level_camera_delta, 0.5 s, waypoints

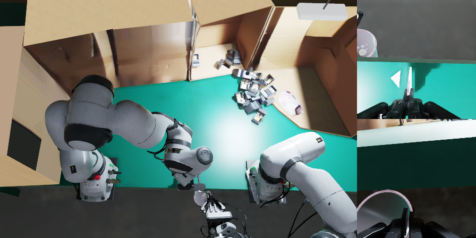R 183 1393 199, -9 36 93, 99 10 6, 7. L 31 1249 269, -22 98 -1, -97 -22 -4, 3. Camera 1284, 1 91 42, 100 -1 0

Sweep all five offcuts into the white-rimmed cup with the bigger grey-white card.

R500500500500500500493 L506511502500500500497
